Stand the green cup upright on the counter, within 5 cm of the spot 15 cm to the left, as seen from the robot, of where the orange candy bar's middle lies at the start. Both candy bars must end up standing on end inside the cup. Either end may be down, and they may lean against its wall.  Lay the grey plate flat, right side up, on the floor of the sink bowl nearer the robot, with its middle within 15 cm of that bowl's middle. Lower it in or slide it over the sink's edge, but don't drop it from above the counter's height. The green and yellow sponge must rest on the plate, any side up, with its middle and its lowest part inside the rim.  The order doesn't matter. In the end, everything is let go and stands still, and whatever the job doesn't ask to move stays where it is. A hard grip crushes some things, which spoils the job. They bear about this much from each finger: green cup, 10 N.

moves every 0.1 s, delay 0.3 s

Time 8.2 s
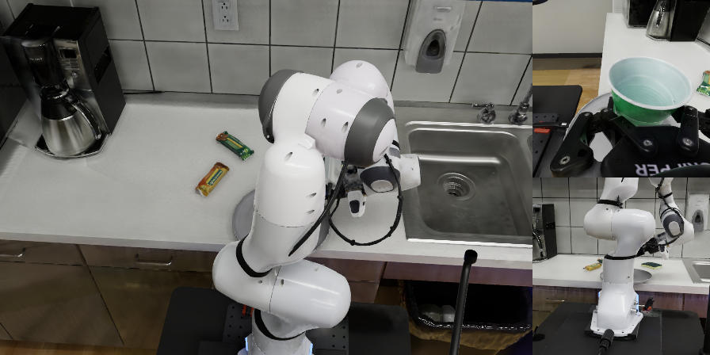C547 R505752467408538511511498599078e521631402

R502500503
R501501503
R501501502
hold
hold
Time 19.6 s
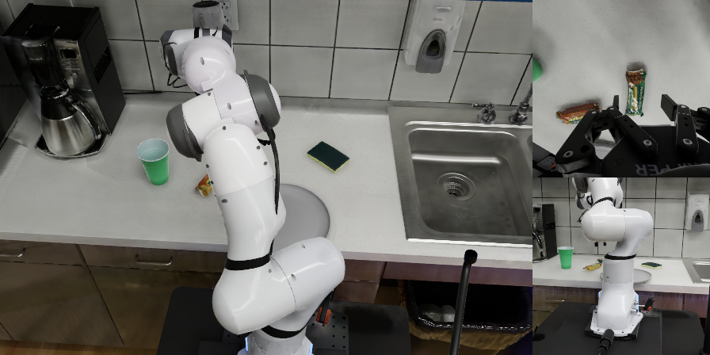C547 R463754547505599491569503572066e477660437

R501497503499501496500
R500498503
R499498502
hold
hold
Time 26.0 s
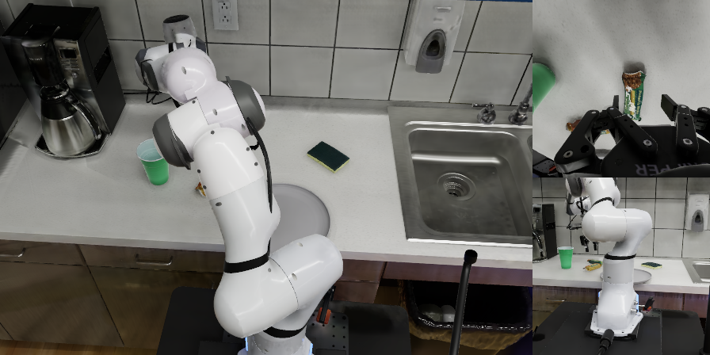C547 R449762542511599491562500579066e471664436

R501503501
R500502501
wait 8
R500513501
R500523501500499501500
R500530501
R499531501
R499528500
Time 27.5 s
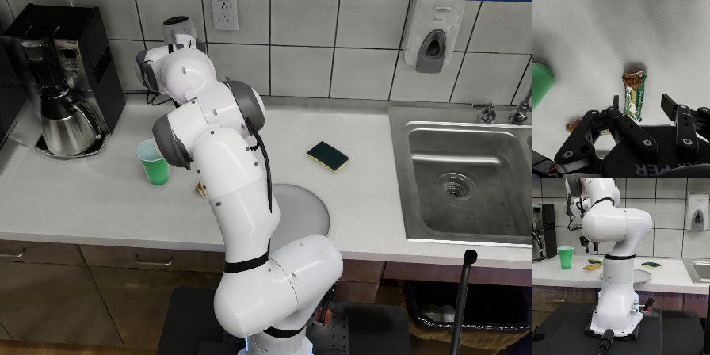C547 R450764542512599491562500579066e470665436

R498522500
R498517500501500503500
R498514500501500504500
R498512499500501504500
R498512498500501504500
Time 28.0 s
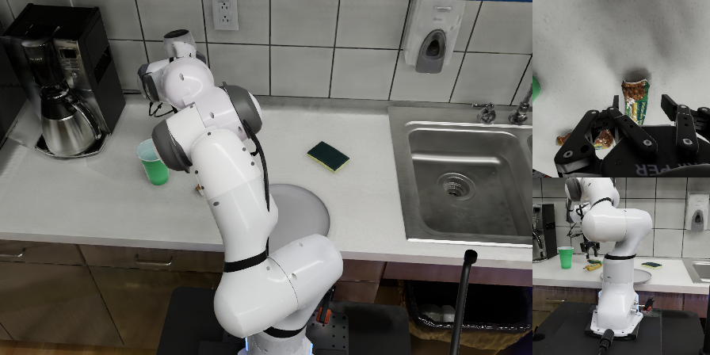C547 R450774543514599491561498579066e469669438

R497511498500501504500
R497511498500500503500
R497509497500500503476
R497507498500500503476
R498505498500501503479
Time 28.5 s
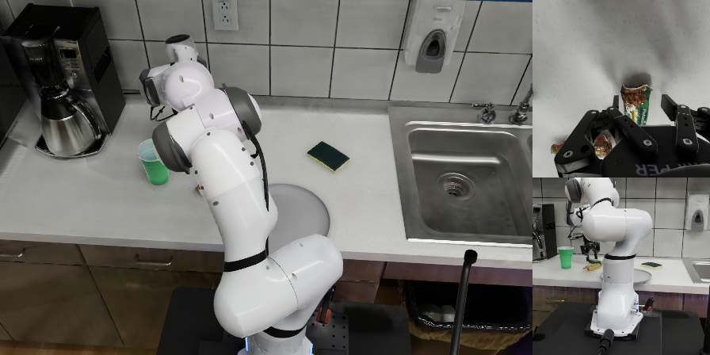C547 R450777543513599492561498579066e469670438

R498503498500501503488
R498503498500501503500
R498503498500501503500
R498503498500500503500
R499502497
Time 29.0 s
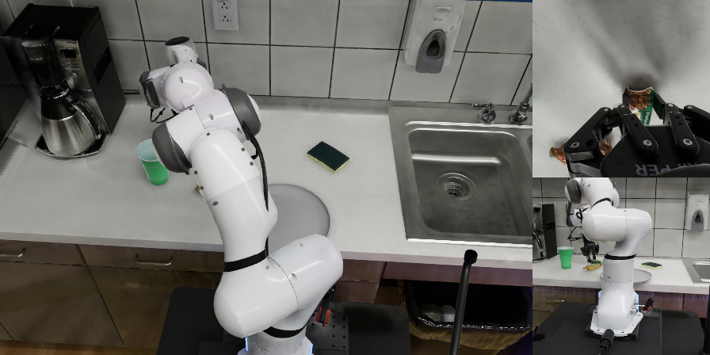C547 R450778543513599492561498579042e469671439

R499501497
R500499497
R500497497
R500497498
R500497498499499501480
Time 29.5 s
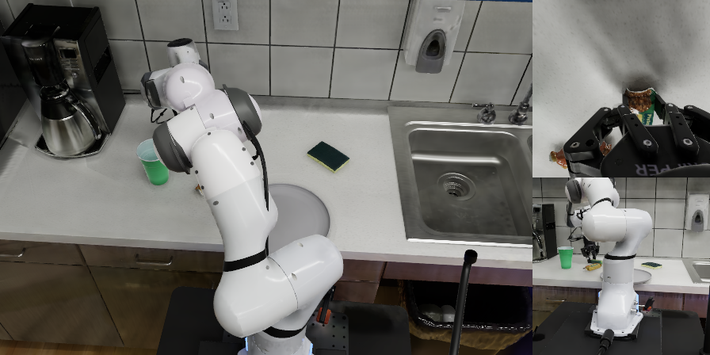C547 R450779543511599492562499578042e469671439

R500497499499500500480
R501497500499500500482
R501498500500500500482
R501499500499500500482
hold
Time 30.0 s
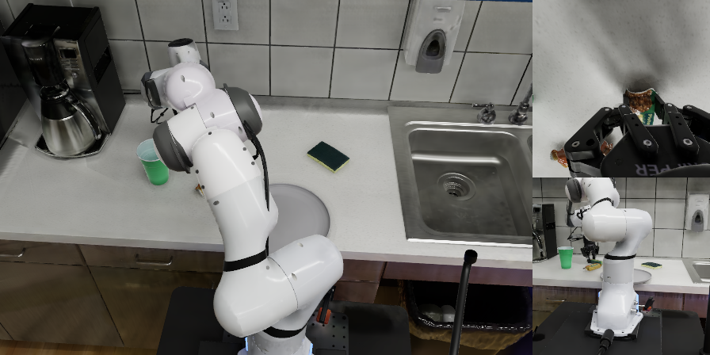C547 R449779542510599492561500579040e469670439

hold
hold
hold
hold
hold
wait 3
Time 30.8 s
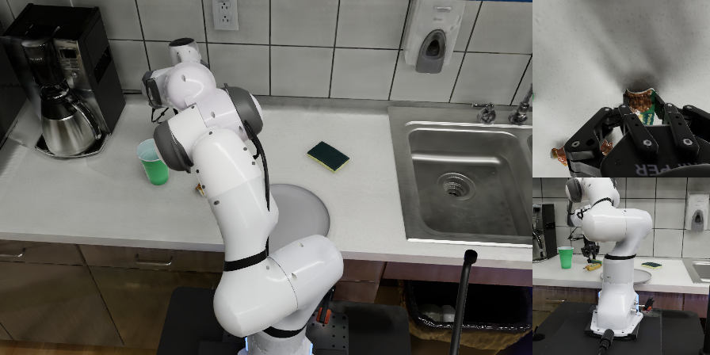C547 R450779542510599491561501579040e469670439

hold
hold
hold
hold
hold
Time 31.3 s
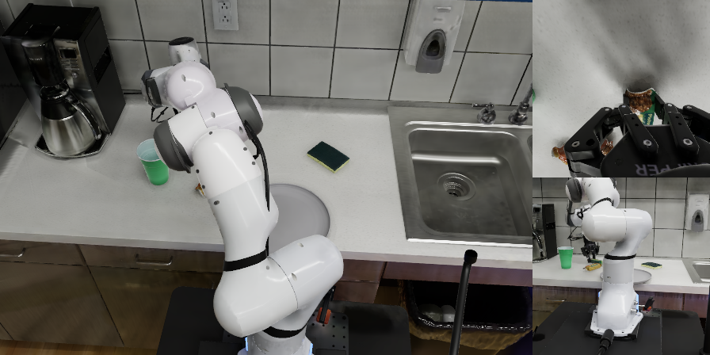C547 R449778542510599491561501579040e470669439

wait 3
R500488501
R500475501
R499462497502498504490
R499453491503496509490
R499448483504493515490
R499446474505492520490
R499447470506490523490
R499449465507490524490
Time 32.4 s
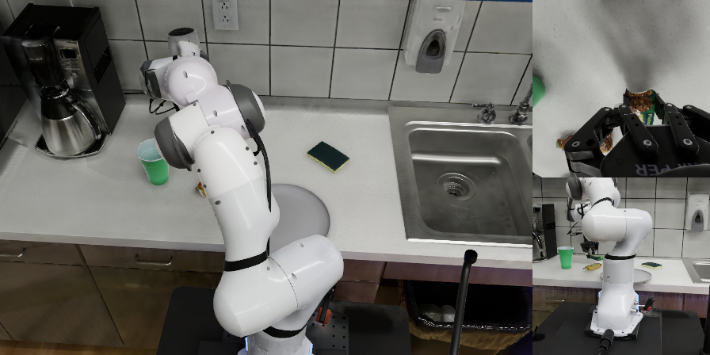C547 R448768544504600493558503581040e472664436

R497451463507490524490
R496454462508490524490
R494457461508490524490
R492459461508490523490
R490463462508490522490
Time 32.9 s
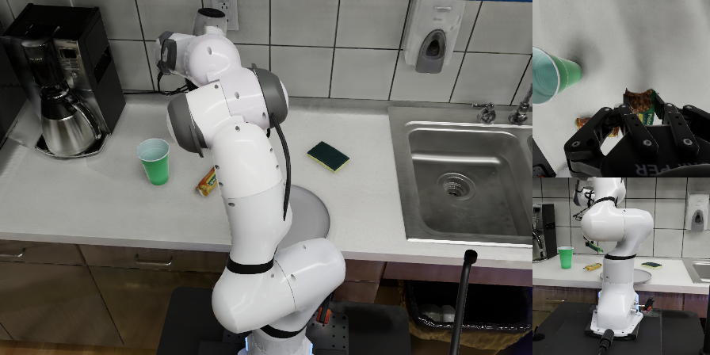C547 R445748538474596498544514589040e483648427

R487466463508491522490
R484469462508491522490
R482472461507491522490
R479475459506491522490
R477477459506490521490
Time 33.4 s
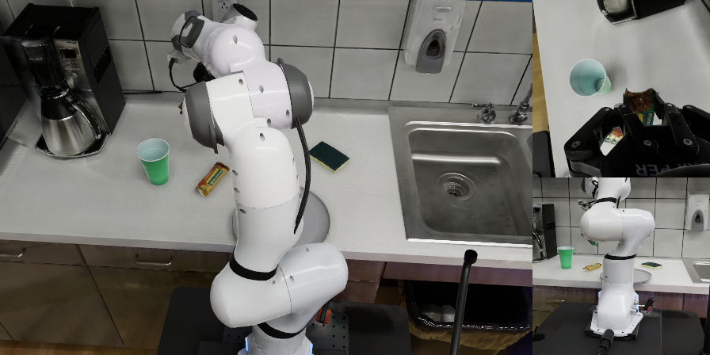C547 R439732530444583501526516595040e491638418

R474480459506490521490
R472482459505491521490
R473485461505492520490
R477488464504493517490
R483492468503494514490
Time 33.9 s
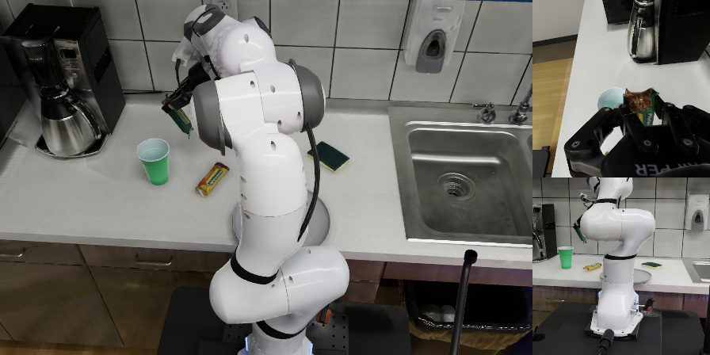C547 R426721520421561498507512599040e495634412

R487495472502495513490
R491498475502495511490
R493502478501496510490
R495505482500497508490
R497508485499498505490
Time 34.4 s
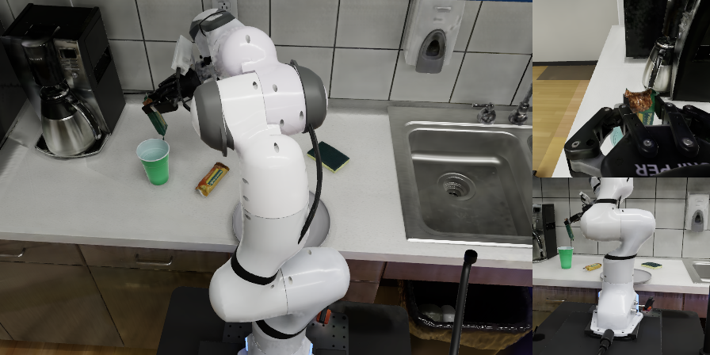C547 R416715512410542492494505600040e495633411

R498512488499498505490
R497514489499497507490
R496516490499497509490
R496517491500496509490
R497517493499497506490
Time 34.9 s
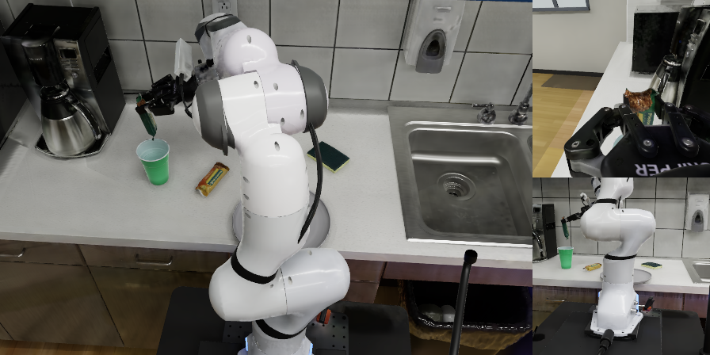C547 R413712509406532489488500599040e496634413

R499514495498499502490
R500511496
R501509496497500499490
R501509495497500498490
R502510495497501498490
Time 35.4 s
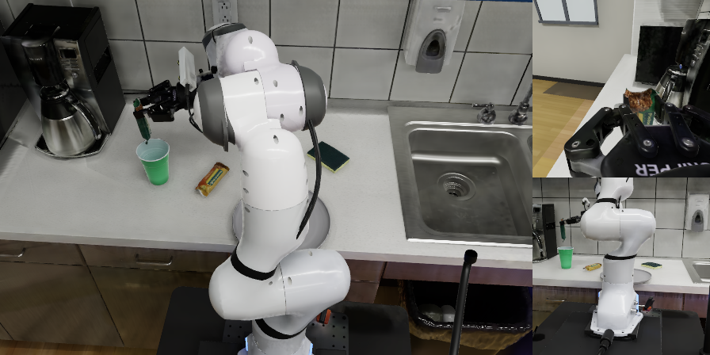C547 R412715508404522486484497599040e496636417

R502510496497501498490
R502509496497501498490
R502506496498501498490
R502504497
R502501499
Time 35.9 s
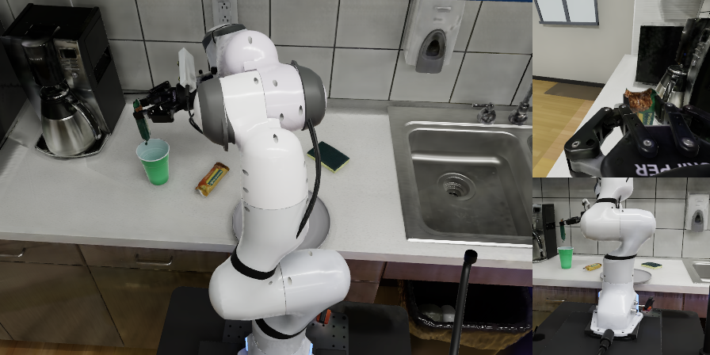C547 R412716507404522485484498599040e496637418

hold
hold
hold
hold
R500499498
